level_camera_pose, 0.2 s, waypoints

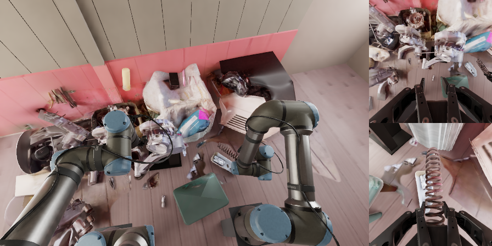R 393 1215 452, -25 94 23, 67 -1 74, 48. L -230 763 336, -5 99 16, 95 0 31, 51. Camera 1387, 0 85 53, 100 0 0
R598804363475594523567499574048 L443691334495599516595500531051

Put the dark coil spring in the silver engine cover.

R597816354475594522563499577008
